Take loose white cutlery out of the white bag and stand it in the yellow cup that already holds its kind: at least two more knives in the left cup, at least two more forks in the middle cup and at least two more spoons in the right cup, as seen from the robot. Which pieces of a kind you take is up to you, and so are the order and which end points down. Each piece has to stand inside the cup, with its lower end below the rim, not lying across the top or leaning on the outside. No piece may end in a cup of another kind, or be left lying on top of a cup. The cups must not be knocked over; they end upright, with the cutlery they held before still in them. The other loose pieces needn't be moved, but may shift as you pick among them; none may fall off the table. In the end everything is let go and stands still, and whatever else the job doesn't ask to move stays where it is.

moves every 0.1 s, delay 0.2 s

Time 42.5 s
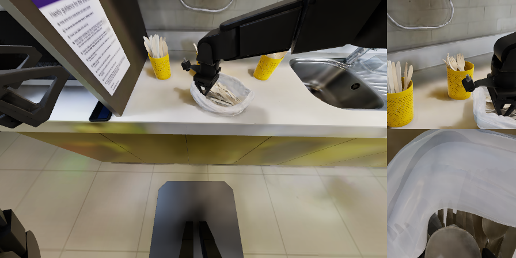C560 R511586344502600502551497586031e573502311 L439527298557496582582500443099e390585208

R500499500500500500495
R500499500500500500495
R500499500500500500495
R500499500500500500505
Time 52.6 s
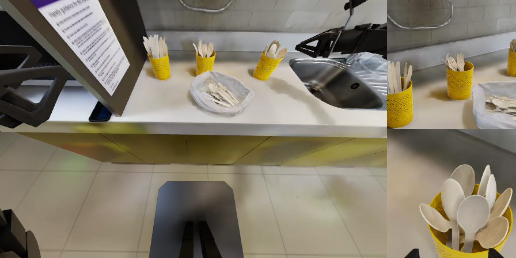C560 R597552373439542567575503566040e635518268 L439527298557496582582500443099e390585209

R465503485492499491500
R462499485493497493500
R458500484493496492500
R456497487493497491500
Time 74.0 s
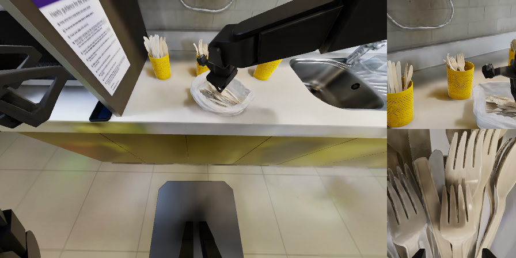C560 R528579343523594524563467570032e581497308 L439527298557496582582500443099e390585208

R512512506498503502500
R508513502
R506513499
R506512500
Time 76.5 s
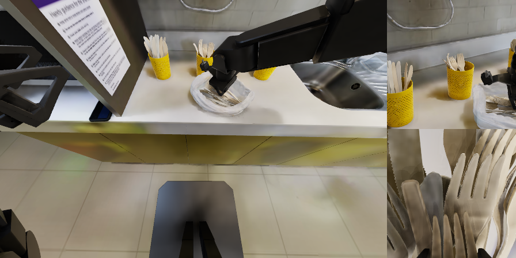C560 R531586346518596520564473572026e584503309 L439527298557496582582500443099e390585208

R497499499500499500495
R498499500500500500495
R498500500500500500495
R498500500500500500505
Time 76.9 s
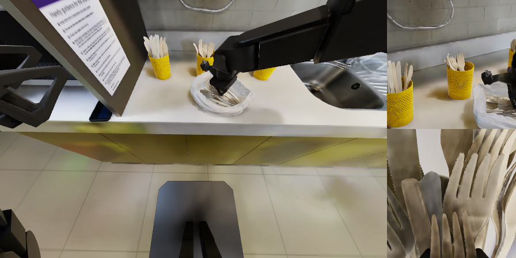C560 R531586346518596520564473572024e584503308 L439527298557496582582500443099e390585208

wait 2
R499494501
R499489501
R493484508
R488481513
R483471518504500503500
R482465516505500505500
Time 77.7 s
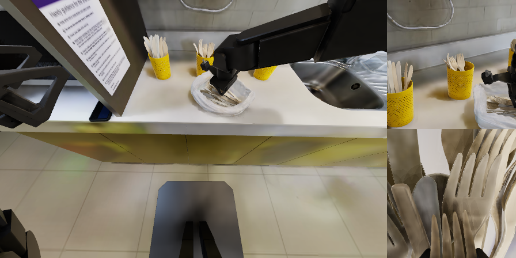C560 R531585347519596518564474572025e584502308 L439527298557496582582500443099e390585208

R489452511509500510500
R494443508512500514500
R498442505513499516500e531476479
R499449506512499515500e530483481
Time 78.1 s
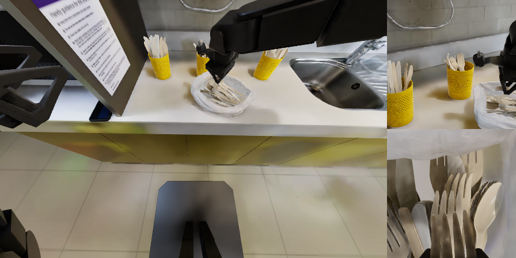C560 R525572352511596526566474570025e584497307 L439527298557496582582500443099e390585208

R494459509511499514500
R490464512512499515500
R493470516512499515500
R494474517512499515500
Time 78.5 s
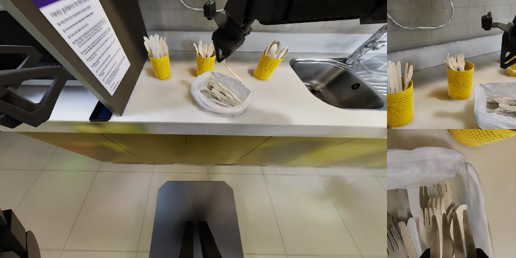C560 R523555357491590542572477566025e593492301 L439527298557496582582500443099e390585208

R495478519512500515500
R495483519510500515500
R498484520510501515500
R501481523511502515500
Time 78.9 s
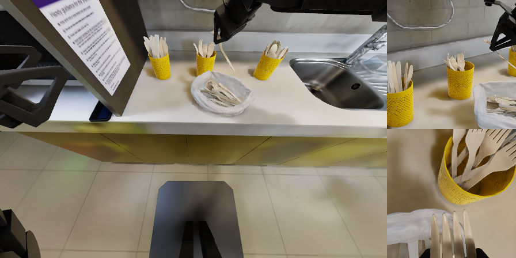C560 R518544365471578556575482564025e598495300 L439527298557496582582500443099e390585208

R502483522511502514500
R501485522511501514500e510525501
R502487521511501515500e509528501
R503490521510502516500
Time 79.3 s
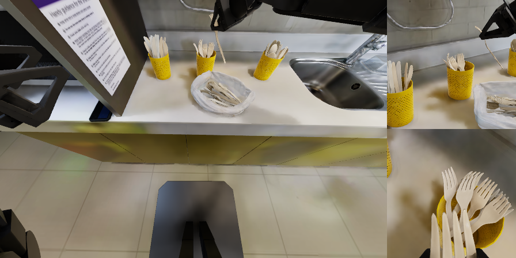C560 R515537373457560567578487561025e601501300 L439527298557496582582500443099e390585208

R507495514506502509500
R506495513505501507500
R504493514507501509500
R506496515506502509500
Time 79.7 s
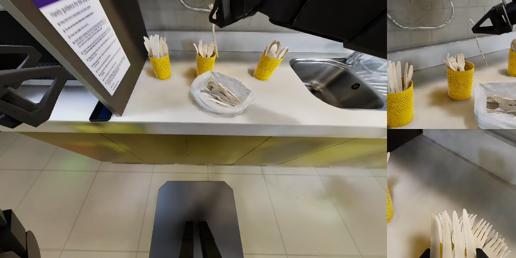C560 R514534378447543573579493561025e603509301 L439527298557496582582500443099e390585208

R505500509503502505500
R504498508503501504500
R501495508505500505500
R503498510505501506500
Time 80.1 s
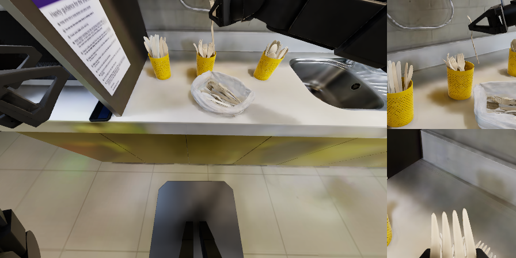C560 R514533382444532576580497560025e603514301 L439527298557496582582500443099e390585208

R502501509504501506500
R501500509504501506500
R500499506503501504500
R498500502
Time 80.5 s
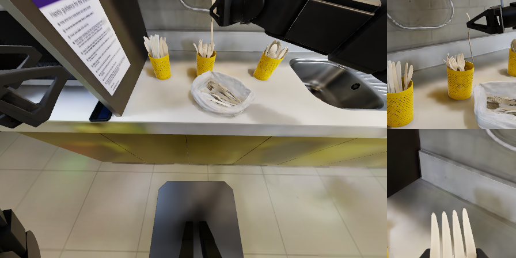C560 R515532386442522579581500559025e603517301 L439527298557496582582500443099e390585208

R496499499
R495498499
R496498499
R496498499
R497499499
R498500500
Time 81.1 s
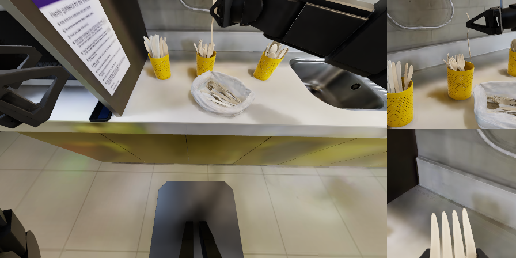C560 R515532387442520579581500559025e603518301 L439527298557496582582500443099e390585208

hold
hold
hold
hold
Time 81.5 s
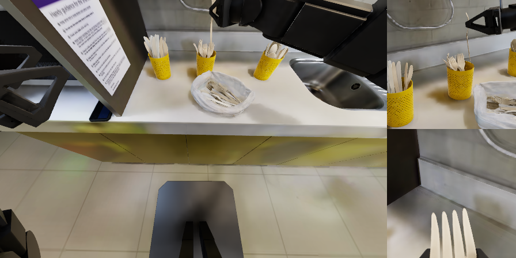C560 R514532386442520579581500559025e603519301 L439527298557496582582500443099e390585208

R501507503502500503500
R502514506505500507500
R503529504501501504500
R503535501
R501529498
R501529497
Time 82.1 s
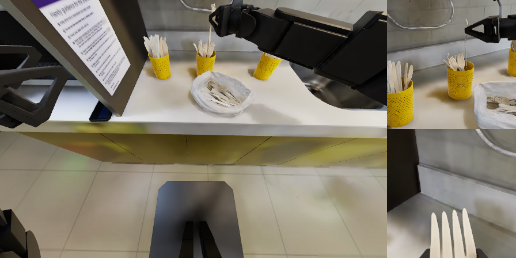C560 R515538388441512580581503559025e603525301 L439527298557496582582500443099e390585208

R502524498e501515498
R502522498e501514498
R502519499
R502516499
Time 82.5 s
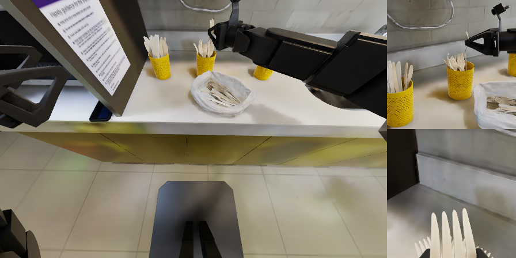C560 R515547387441513580581503559025e603530301 L439527298557496582582500443099e390585208

R502512500
R501511500
R502510500
R501512499
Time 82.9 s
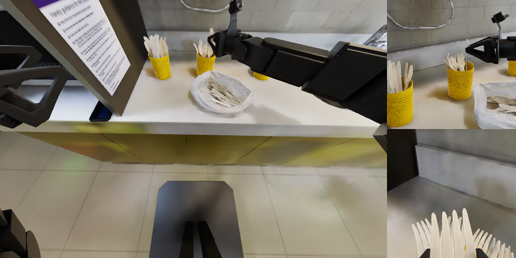C560 R515552386442512580581503558025e603533301 L439527298557496582582500443099e390585208

R501509499
R501509499
R501509499
R501512499
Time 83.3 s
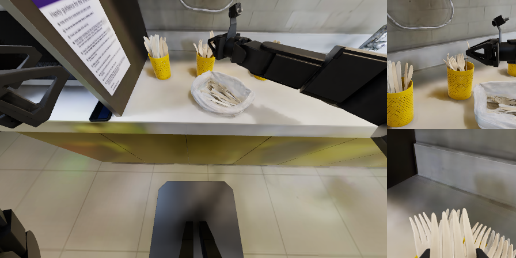C560 R516554386442512580581503558025e603535301 L439527298557496582582500443099e390585208

R501510500500500499514
R501507500500500499507
R500504500
R500504499
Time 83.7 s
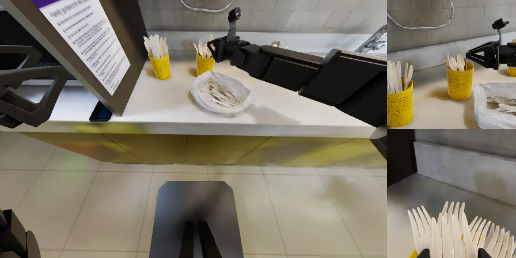C560 R516556386442511581581503558031e603536300 L439527298557496582582500443099e390585208

R499504499
R499503499
R499502499
R500501500
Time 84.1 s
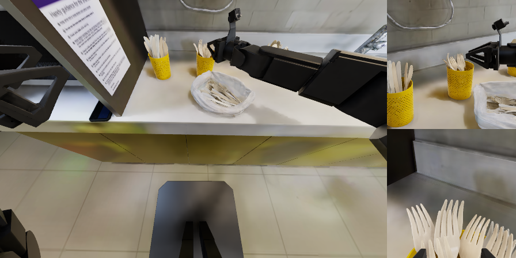C560 R516556386442512581581503558031e603536300 L439527298557496582582500443099e390585208

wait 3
R509497488
R517495476
R520492470494498495500
R520492474487498489500
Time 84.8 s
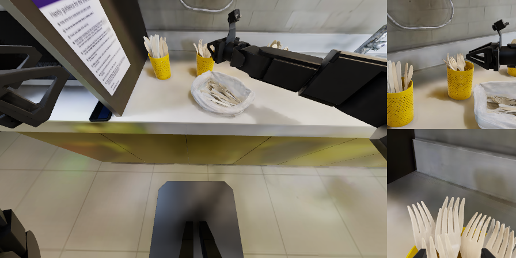C560 R516556384442512581581503558031e604535300 L439527298557496582582500443099e390585208

R514482478487498487500
R509472480490497488500
R509483479489497488495e511475492
R511495479488498487495e508480493
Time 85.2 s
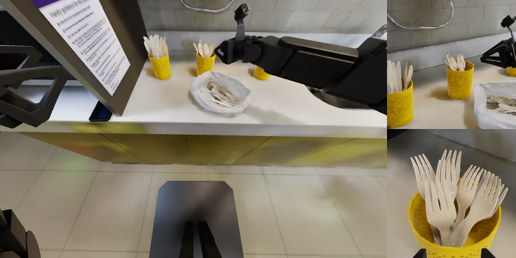C560 R523556376445536575581501559031e611528295 L439527298557496582582500443099e390585208

R509500480488498488490
R507499481488498488491
R506504483487498487494
R503508483487498487500
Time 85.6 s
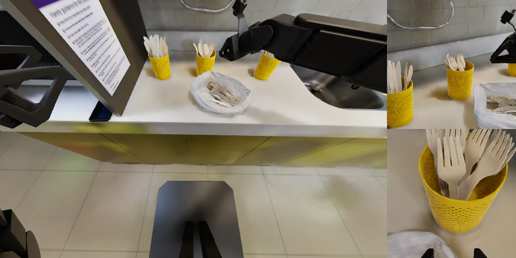C560 R527558369452560564579497561020e612520295 L439527298557496582582500443099e390585208

R500510484487498487500
R497511484487497487500
R499512485487497487500
R503512488487499487500e487493509
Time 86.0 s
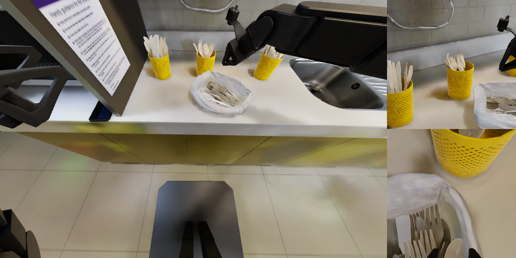C560 R529564361465580548577495564017e610514296 L439527298557496582582500443099e390585208

R503513489487500487500e485495509
R501514489487499488500
R501513489488499488500
R503507493490499490500
